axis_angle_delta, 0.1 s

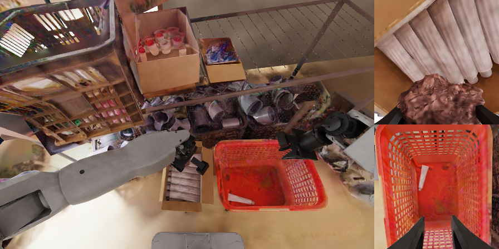R 420 -288 801, 0 35 -94, 100 -1 0, 29. L 430 80 712, 9 4 -100, -81 59 -5, 63. Base. Head 0 58. Camera 163 60 1422, 52 0 -85, 0 -100 0

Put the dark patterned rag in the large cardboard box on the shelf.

right position: 0.0 0.0 0.0; gripper: 2.9
left position: -0.4 -0.3 3.0; rotation: -0.90 0.41 0.15 0.4; gripper: 3.5
base: 0.0 0.0 0.0
